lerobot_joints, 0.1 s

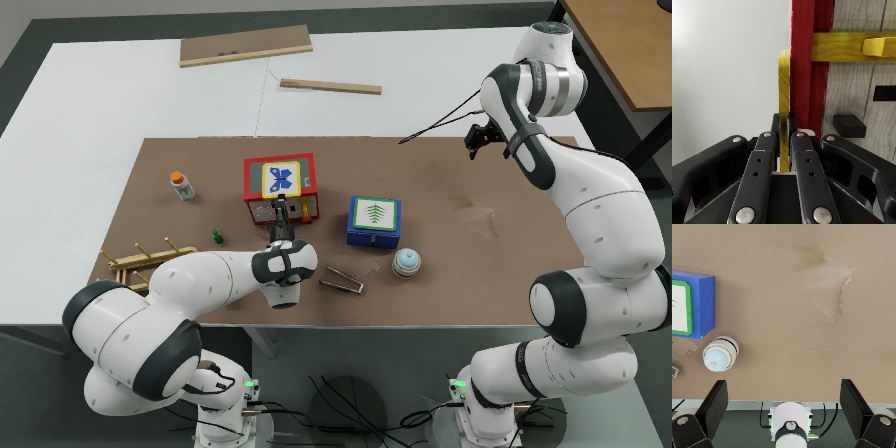R joints -1 -4 2 -91 1 83 1, 507 -350 379, -6 0 -100, 3 -100 -1, 87. L joints -20 -13 -16 -160 136 117 -71, 512 220 190, 100 8 1, 1 0 -100, 9. Camera -143 49 1130, 51 0 -86, 0 -100 -1
{"right_j1.pos": -0.7, "right_j2.pos": -3.7, "right_j3.pos": 2.3, "right_j4.pos": -90.5, "right_j5.pos": 1.1, "right_j6.pos": 83.2, "right_j7.pos": 1.0, "right_grip.pos": 100, "left_j1.pos": -20.3, "left_j2.pos": -12.9, "left_j3.pos": -16.0, "left_j4.pos": -159.7, "left_j5.pos": 135.6, "left_j6.pos": 116.6, "left_j7.pos": -70.7, "left_grip.pos": 11}

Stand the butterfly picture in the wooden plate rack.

{"right_j1.pos": -0.7, "right_j2.pos": -3.7, "right_j3.pos": 2.3, "right_j4.pos": -90.5, "right_j5.pos": 1.1, "right_j6.pos": 83.2, "right_j7.pos": 1.0, "right_grip.pos": 100, "left_j1.pos": -20.4, "left_j2.pos": -13.6, "left_j3.pos": -16.0, "left_j4.pos": -160.0, "left_j5.pos": 135.3, "left_j6.pos": 117.3, "left_j7.pos": -70.4, "left_grip.pos": 1}
